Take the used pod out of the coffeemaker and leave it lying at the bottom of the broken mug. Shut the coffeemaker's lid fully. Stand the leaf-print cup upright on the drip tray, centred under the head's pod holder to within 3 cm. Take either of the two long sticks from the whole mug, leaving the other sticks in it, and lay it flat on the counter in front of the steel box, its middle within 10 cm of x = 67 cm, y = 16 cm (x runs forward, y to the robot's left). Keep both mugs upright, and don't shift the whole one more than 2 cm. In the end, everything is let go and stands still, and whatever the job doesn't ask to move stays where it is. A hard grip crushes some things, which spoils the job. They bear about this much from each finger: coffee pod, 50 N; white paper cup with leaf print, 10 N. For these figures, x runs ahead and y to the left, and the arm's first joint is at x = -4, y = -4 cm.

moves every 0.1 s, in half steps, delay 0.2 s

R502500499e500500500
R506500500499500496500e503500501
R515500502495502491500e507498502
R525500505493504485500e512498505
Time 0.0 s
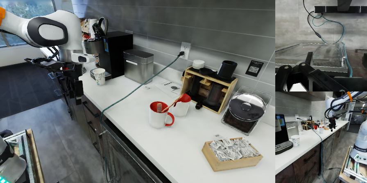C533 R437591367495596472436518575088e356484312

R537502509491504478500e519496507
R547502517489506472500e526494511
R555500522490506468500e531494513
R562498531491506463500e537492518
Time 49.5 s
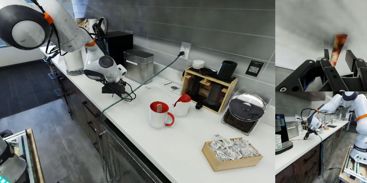C533 R470627460503580560400500506036e421505350

hold
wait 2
R499470503
R499438504
R496398514503498501464
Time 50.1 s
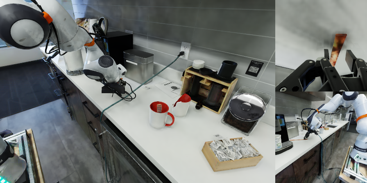C533 R470626460504580560400500506036e419504350

R492370521504498501464
R487356531504496501468
R483356539504496501478
R483362547505494503489
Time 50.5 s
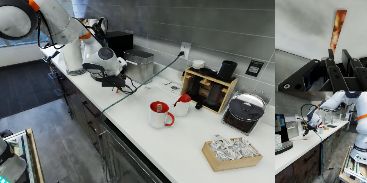C533 R470610463503578562400500505011e412498348

R486366555508494504500
R490368562509494503500
R493370565509494503500
R494372567509494503500
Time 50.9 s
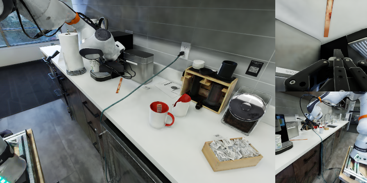C533 R467592469502576565400500502000e403492346

R494370569509494503500
R495370571510494505500
R497370572510492505500
R498374580512492505500
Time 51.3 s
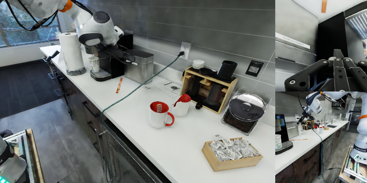C533 R465569479500573569400500499000e398490345

R498378587512492505500
R495392596514490506500
R496406606516490505500
R499430611516490505500
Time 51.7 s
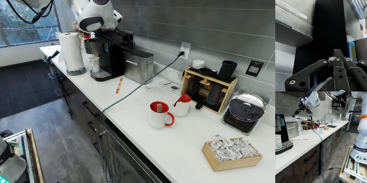C533 R462549488497569573400501495000e398490346

R504450612517490507500
R507468615517488507500
R507476617517488507500
R506484620517488507500
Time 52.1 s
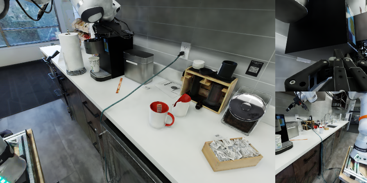C533 R459539501493563577400501490000e401494351

R505488622517488507500
R505492624519488509500
R505496624519490509500
R503510616517492507500
